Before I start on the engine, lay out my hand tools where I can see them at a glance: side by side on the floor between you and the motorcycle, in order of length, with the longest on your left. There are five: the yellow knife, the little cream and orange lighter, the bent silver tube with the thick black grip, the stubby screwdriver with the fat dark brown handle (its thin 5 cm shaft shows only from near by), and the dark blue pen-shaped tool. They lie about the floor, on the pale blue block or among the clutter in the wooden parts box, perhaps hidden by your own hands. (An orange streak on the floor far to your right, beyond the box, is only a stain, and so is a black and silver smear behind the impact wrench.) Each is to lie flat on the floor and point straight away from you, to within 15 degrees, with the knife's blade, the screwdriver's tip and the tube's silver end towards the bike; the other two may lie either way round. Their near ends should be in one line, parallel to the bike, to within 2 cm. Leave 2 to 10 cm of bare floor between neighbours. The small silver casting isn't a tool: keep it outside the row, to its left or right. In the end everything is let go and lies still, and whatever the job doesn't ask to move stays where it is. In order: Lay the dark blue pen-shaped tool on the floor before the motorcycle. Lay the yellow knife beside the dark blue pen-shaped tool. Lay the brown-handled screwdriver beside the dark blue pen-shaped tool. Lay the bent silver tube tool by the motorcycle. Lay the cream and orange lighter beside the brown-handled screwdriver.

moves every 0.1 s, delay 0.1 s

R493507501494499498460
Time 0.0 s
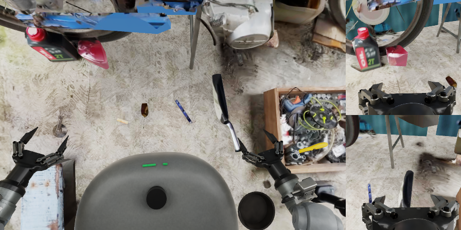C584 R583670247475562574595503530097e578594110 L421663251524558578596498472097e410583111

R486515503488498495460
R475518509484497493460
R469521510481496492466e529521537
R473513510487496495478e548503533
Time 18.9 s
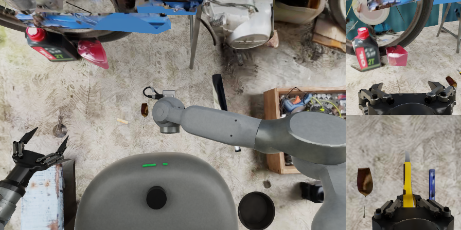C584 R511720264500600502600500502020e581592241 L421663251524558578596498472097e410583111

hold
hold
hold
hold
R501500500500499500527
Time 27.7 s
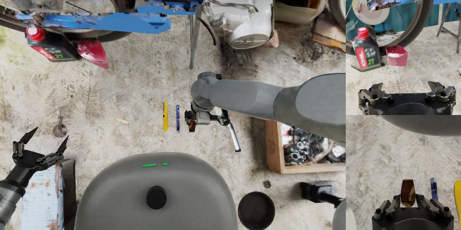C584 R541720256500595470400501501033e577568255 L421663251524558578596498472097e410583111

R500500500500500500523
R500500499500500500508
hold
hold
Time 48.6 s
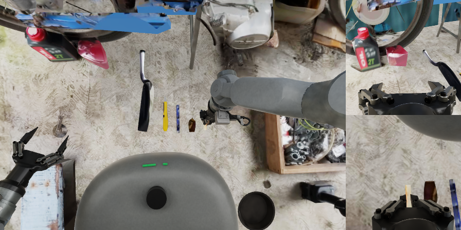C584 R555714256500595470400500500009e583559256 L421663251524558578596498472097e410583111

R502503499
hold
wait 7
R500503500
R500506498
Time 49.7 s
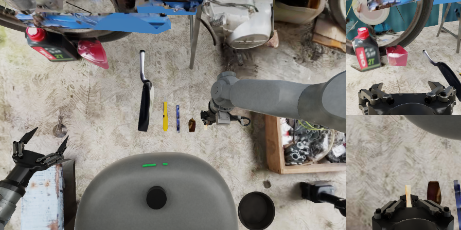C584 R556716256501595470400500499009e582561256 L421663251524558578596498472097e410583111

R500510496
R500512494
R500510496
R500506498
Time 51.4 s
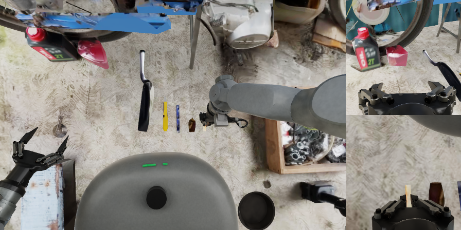C584 R556721255501595470400500499009e582565254 L421663251524558578596498472097e410583111

hold
R500500500500500500527
R500500500500500500527
R500500500500500500522
R500500500500500500507
hold
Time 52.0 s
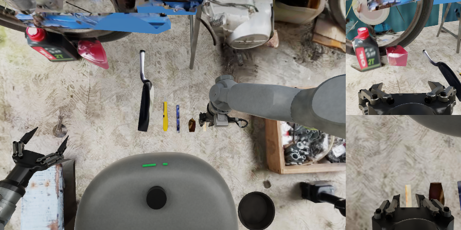C584 R556721255501595470400500499034e582565255 L421663251524558578596498472097e410583111

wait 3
R503489504500501500500
R506477507501502500500
R519461513504506500500
R530453512506510500500
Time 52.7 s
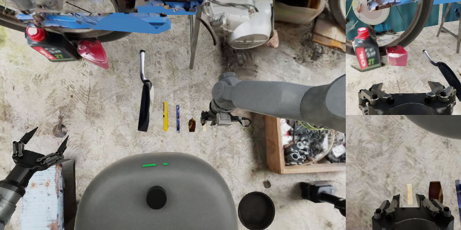C584 R558715256500596471400500501034e587559254 L421663251524558578596498472097e410583111

R541451510508513499500
R542453507508515499500e560457473
R541456505508516499500e559463466
R537458508509516499500
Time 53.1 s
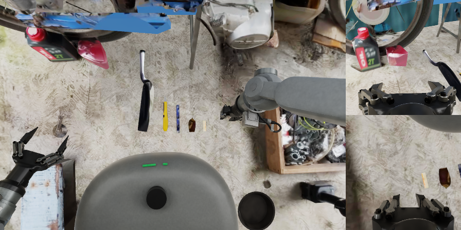C584 R574696261498598483402501518034e605541248 L421663251524558578596498472097e410583111

R526468507507512499500
R517480502504508500500
R508491499501504500500
R504497501
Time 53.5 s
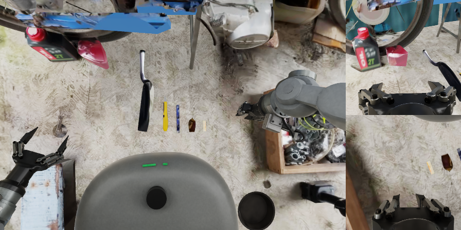C584 R583684263497600491405501532034e617532237 L421663251524558578596498472097e410583111

hold
hold
hold
hold
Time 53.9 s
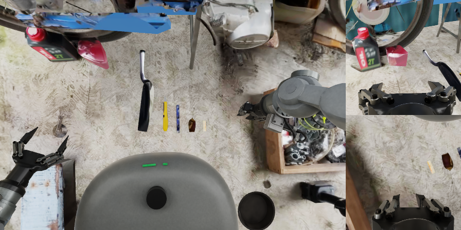C584 R584684263497600491406501533034e618531237 L421663251524558578596498472097e410583111

hold
hold
hold
hold
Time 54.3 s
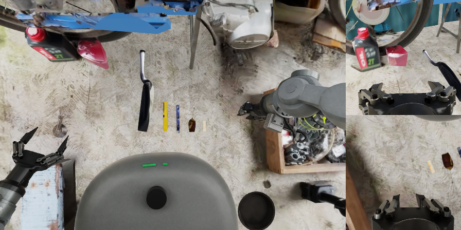C584 R584684263498600491406501533034e618531237 L421663251524558578596498472097e410583111

hold
hold
hold
hold
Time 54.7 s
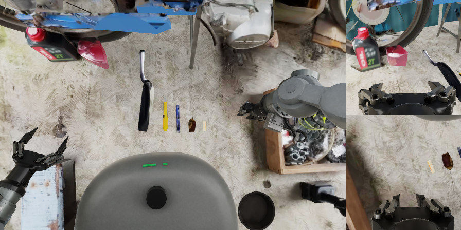C584 R584684263498600491406501533034e618531237 L421663251524558578596498472097e410583111

done
